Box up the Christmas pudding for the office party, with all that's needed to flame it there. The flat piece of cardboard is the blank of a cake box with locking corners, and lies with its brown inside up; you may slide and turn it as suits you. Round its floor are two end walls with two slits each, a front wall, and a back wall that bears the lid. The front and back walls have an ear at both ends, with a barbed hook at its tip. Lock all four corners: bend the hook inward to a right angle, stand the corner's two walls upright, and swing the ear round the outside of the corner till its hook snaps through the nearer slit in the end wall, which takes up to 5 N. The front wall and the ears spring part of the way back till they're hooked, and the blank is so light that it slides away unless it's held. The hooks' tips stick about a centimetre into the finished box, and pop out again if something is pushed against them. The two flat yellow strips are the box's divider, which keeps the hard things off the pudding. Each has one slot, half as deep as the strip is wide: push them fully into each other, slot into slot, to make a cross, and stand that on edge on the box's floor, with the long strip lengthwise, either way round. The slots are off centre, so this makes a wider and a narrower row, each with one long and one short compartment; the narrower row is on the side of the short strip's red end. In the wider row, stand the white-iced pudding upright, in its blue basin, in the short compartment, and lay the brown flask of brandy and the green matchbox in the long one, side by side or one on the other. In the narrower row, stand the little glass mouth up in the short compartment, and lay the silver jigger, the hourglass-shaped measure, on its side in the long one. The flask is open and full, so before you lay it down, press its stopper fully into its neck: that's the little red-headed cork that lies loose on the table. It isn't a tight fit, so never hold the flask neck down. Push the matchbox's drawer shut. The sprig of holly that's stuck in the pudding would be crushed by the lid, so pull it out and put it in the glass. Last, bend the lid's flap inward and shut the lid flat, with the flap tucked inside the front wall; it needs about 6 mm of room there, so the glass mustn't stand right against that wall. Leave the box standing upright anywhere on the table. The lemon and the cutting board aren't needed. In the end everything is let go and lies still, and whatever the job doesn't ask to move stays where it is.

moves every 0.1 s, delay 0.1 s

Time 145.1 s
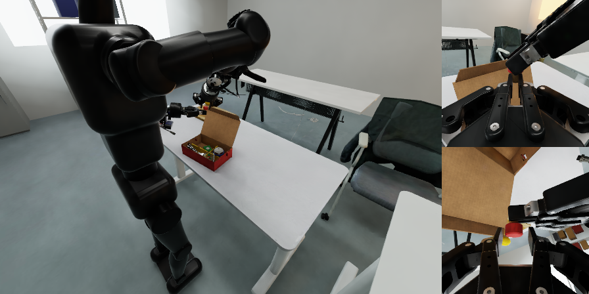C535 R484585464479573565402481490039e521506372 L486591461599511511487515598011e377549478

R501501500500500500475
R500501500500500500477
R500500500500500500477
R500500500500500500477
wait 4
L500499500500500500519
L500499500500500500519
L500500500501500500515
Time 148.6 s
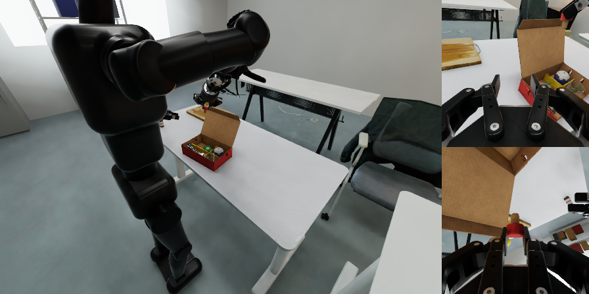C535 R484585464479574564402481490023e521506373 L445605476591534525469515594053e353533474

L468513520500496504500
L479508513501498503500
L478509513500498503505
L473510517499497503505
L468513521500497504500
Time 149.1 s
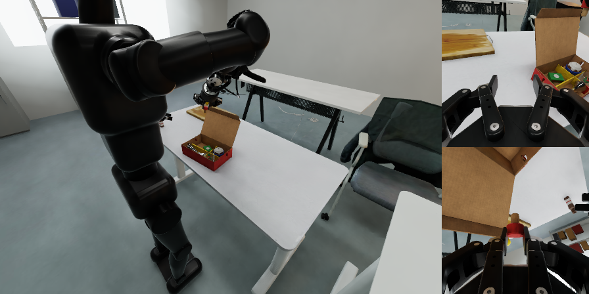C535 R484585464479574564402481490023e521506373 L435609482588538528465514592059e350530473

L479508513501498503500e491497493
L479508514501498503505e490498492
L472511515499497503505
L468513519500496504500
L479507514500498503500
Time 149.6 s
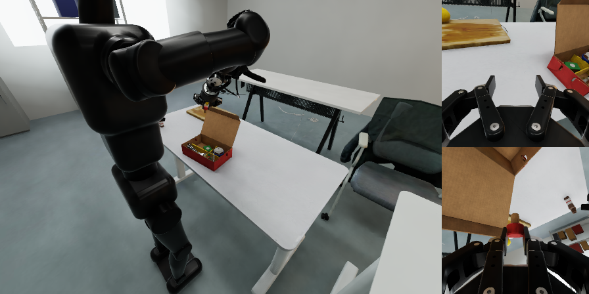C535 R484585464479574564402481490023e521506373 L420615491584543532459513590066e347529471

L479507514500498503506
L474509518500498503506e493502493
L470511520501497503500e492504491
L477509512500497503500
L480508512500497503500
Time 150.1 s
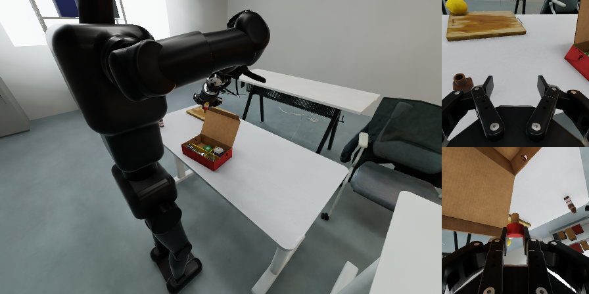C535 R484585464479574564402481490023e521506373 L409619499581547535455510589071e345529469

L476508518500497503500
L470511521500496504500
L480508513501497502500e494507491
L482507514501497503500e494506491
L477509515500496504500
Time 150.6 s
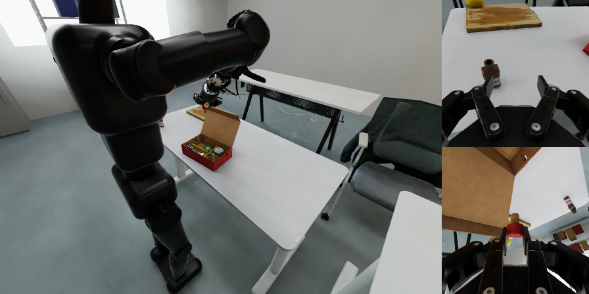C535 R484585464479574564402481490023e521506373 L397624507576551540450507586071e344531466

L477507518501495504500
L483506514501496503500
L490504509500498502500
L499504508500498502500
L506504509
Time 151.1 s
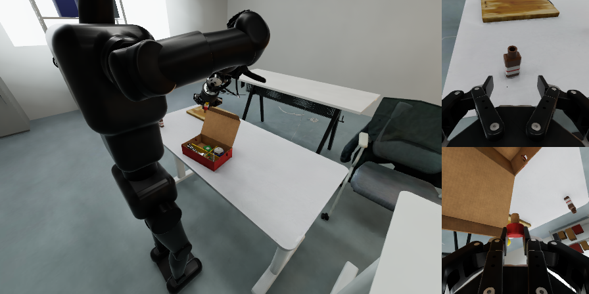C535 R484585464479574564402481490023e521506373 L388627514570555545444503583071e343533465

L508504507501499500500e500507497
L506504505e499507496
L503504504501499501500
L503504504
L506503505500499501500
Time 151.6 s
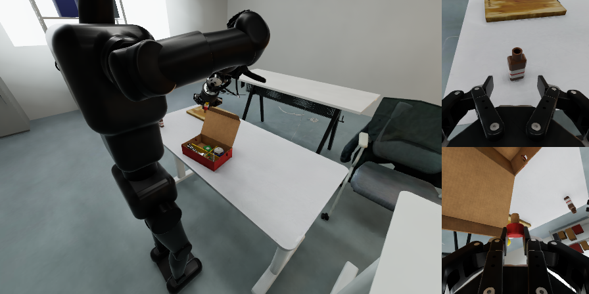C535 R484585464479574564402481490023e521506373 L390629517569556547443501582071e344535464

L505504505
L504501502
hold
hold
hold
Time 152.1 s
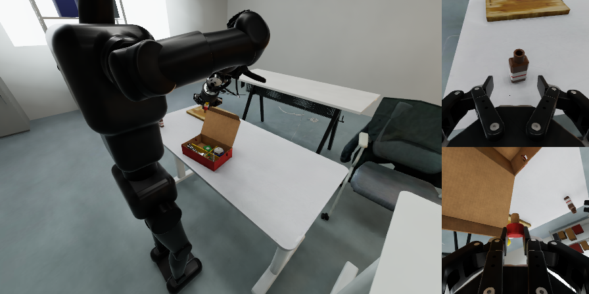C535 R484585464479574564402481490023e521506373 L392630519567556548442501581071e344537465

L505503501500492500500
L510506503500484500500
L514507500499485499500
L514507501500486499500
L513507504500492499500
L513508504
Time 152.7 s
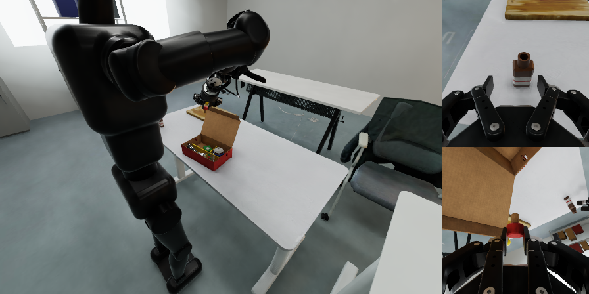C535 R484585464479574564402481490023e521506373 L396633521554556563424500565071e345539465

L508506508
L505503505
L504503504500500500494
L504504504500500500494
L505503505
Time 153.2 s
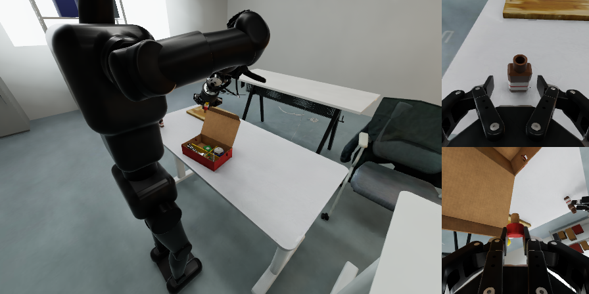C535 R484585464479574564402481490023e521506373 L399636524554556563424500565068e348542465

L505504505
L504504505
L503503503
L502501501500500500460
L501500501500500500460
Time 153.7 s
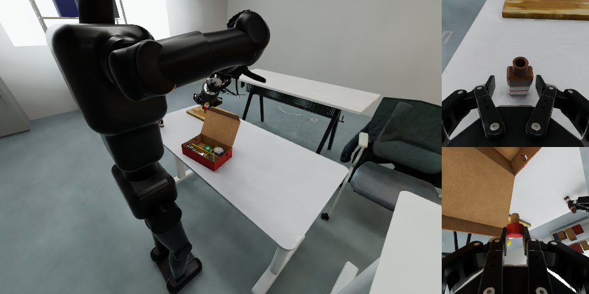C535 R484585464479574564402481490023e521506373 L401638526554556563424500565066e349545465

L500500501500500500460
L500500500500500500464
L500500500500500500464
L500500500500500500464
hold
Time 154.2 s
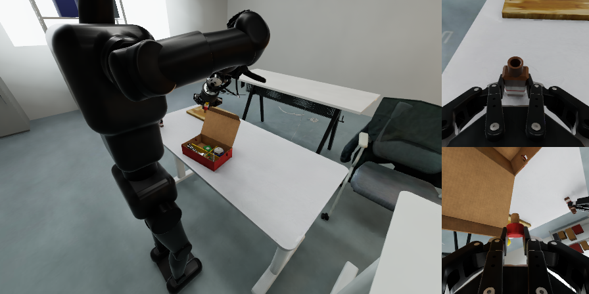C535 R484585464479574564402481490023e521506373 L401638526554556563424500565037e349545465

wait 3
R501495500501499499490 L500489500
R501489499502498498490 L500478500
R501485499503498498490 L499472501
R501484499503498498490 L498472502500502500490
R501485499503498497490 L507472495500510500490
R501485499503498497490 L514471489501517501490
